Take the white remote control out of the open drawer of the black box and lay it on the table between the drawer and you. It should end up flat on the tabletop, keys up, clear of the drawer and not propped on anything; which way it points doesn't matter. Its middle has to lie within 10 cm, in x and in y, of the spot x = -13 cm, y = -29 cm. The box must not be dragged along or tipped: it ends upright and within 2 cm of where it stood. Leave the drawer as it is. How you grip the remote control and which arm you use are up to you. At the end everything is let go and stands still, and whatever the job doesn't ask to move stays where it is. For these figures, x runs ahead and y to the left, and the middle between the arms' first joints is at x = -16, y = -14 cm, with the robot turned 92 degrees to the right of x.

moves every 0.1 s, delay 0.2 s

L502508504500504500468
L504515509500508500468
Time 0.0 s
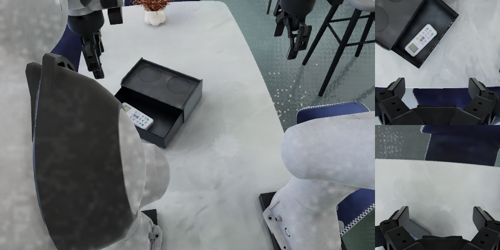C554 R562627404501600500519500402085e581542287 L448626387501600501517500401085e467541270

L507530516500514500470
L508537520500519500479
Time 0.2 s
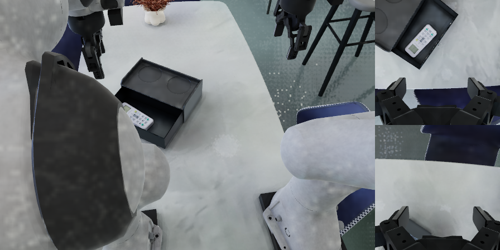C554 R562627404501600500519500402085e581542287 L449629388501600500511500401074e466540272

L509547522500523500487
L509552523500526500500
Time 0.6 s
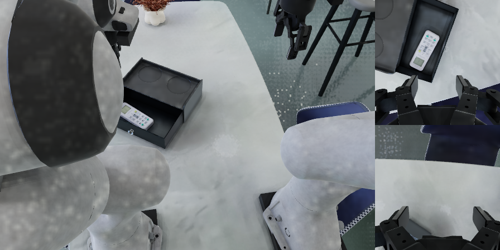C554 R562627404501600500519500402085e581542287 L453648396500600500476500403052e461535289

L505548515501523500500
L504542511501519500500
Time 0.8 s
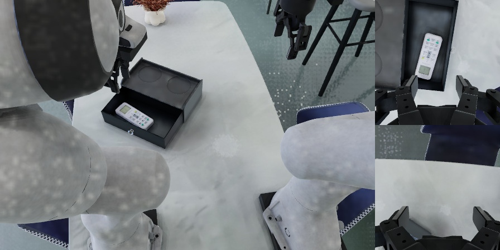C554 R562627404501600500519500402085e581542287 L455657399500600499462500408052e460533298

L502532508500511500500
L502526506500504500500
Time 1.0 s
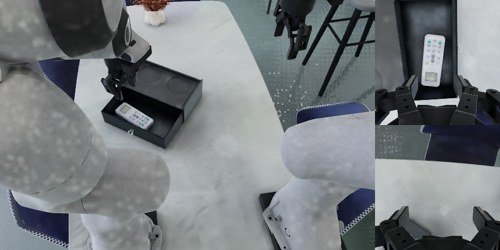C554 R562627404501600500519500402085e581542287 L456669402500600500444500417052e460533311

L501515504
L501509503
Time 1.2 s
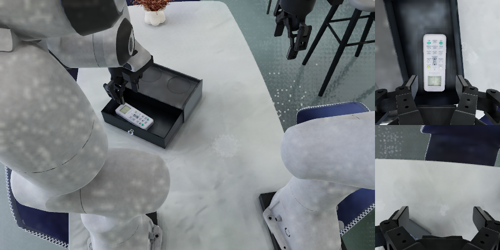C554 R562627404501600500519500402085e581542287 L456675403500600499441499419052e460534317

L500503501
hold
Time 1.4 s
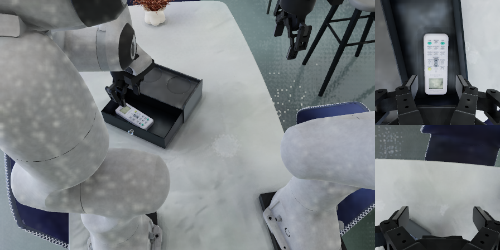C554 R562627404501600500519500402085e581542287 L457677404500600500441500419052e460534320

hold
hold
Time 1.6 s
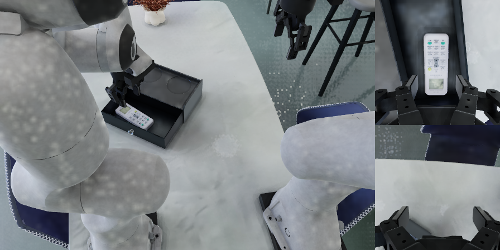C554 R562627404501600500519500402085e581542287 L457677404500600500441500419052e460534320

L500508502
L501516502
L501524502
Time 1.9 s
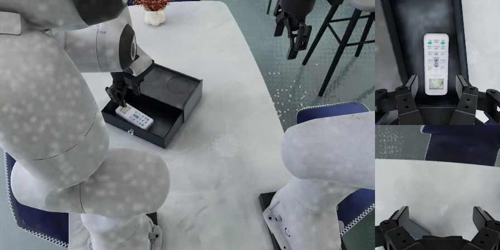C554 R562627404501600500519500402085e581542287 L457677404500600500441500419052e460534321

L501525502
L500524501
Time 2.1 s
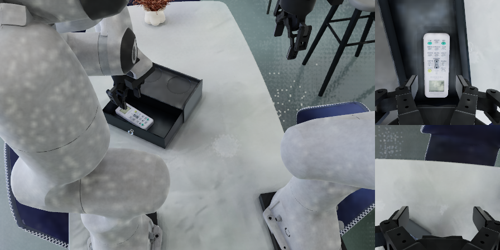C554 R562627404501600500519500402085e581542287 L457683404500600500441500419052e461536326

L500523501
L501521501
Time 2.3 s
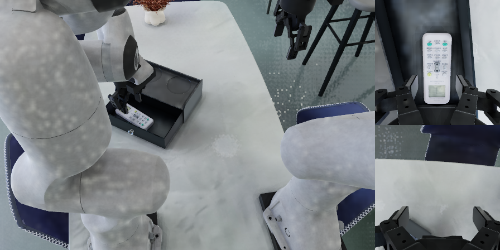C554 R562627404501600500519500402085e581542287 L457686404500600500441500419052e461537330

L501519502
L500514501
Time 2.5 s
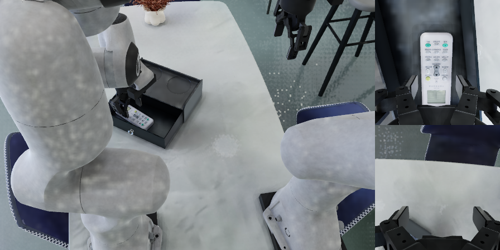C554 R562627404501600500519500402085e581542287 L457691404500600500441500419052e461539335

L500511501
L500506501
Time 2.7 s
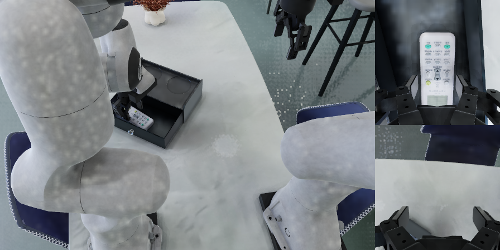C554 R562627404501600500519500402085e581542287 L457696404500600500441500419052e462540340

L501505501
L500503500
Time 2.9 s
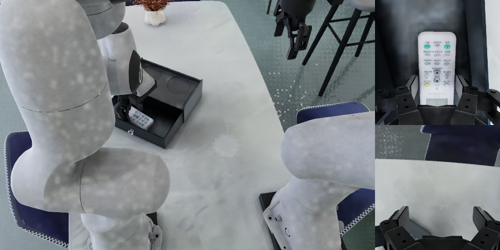C554 R562627404501600500519500402085e581542287 L457697404500600500441500419052e462541342

hold
hold
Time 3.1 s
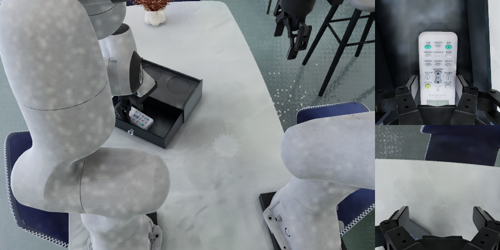C554 R562627404501600500519500402085e581542287 L457698404500600500441500419052e462542342

hold
hold
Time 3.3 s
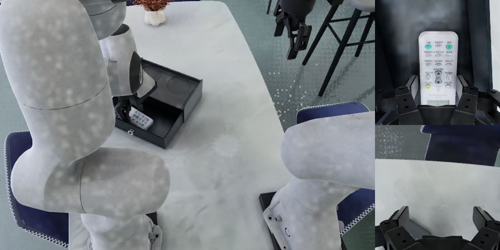C554 R562627404501600500519500402085e581542287 L457698404500600500441500419052e462542342

L501501500501501500460
L500501500501501500460
L500500499500500500460
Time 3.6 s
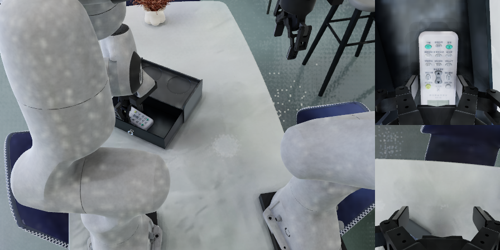C554 R562627404501600500519500402085e581542287 L457698404500600500441500419051e462542342

L500500499499500500460
L500495500500500500460
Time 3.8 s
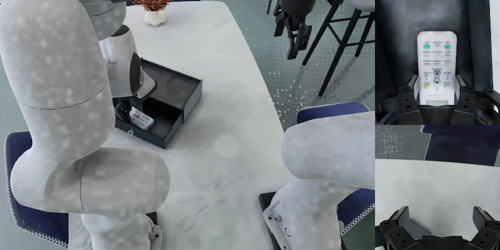C554 R562627404501600500519500402085e581542287 L457698405500600501441501420047e462542342

L500491500500500500460
L500481499
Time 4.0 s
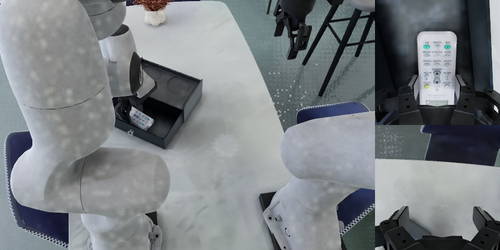C554 R562627404501600500519500402085e581542287 L457698405500600500441500419047e462541342

L500474500
L500469500
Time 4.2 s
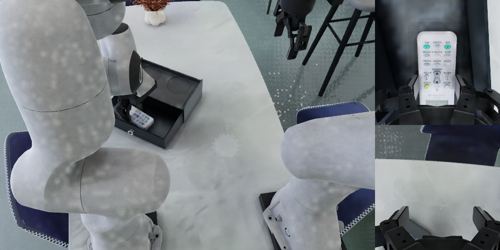C554 R562627404501600500519500402085e581542287 L457695404500600500441500419047e462540339

L500469499
L500476499
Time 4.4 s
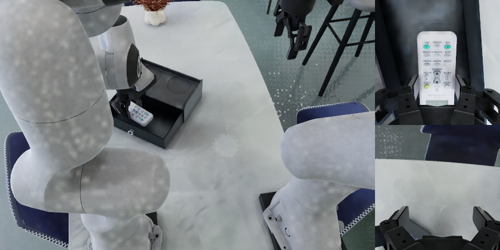C554 R562627404501600500519500402085e581542287 L457688405500600500441501419047e461538333

L500482499
L500493499
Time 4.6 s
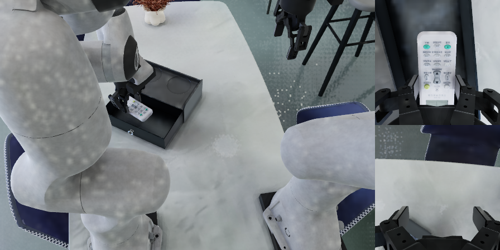C554 R562627404501600500519500402085e581542287 L457684405500600500441500419047e461536328

L500498500
L500499500
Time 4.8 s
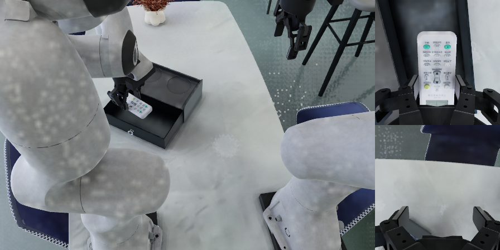C554 R562627404501600500519500402085e581542287 L457681404500600500441500419047e461535325

hold
hold
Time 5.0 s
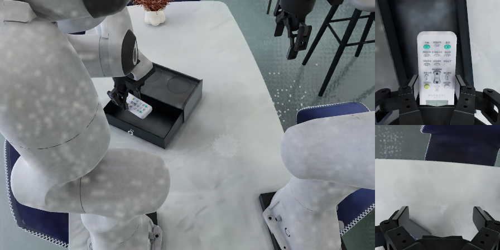C554 R562627404501600500519500402085e581542287 L457681404500600500441500419047e461535324

L504493497
L509487493
L521486482
L530488475
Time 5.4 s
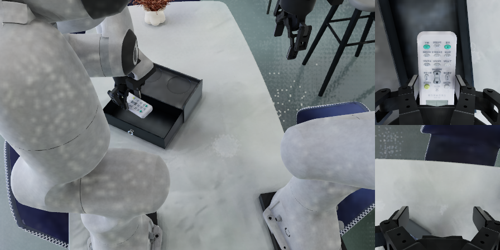C554 R562627404501600500519500402085e581542287 L458680404500600500441500419047e461535322

L539495467
L543498465
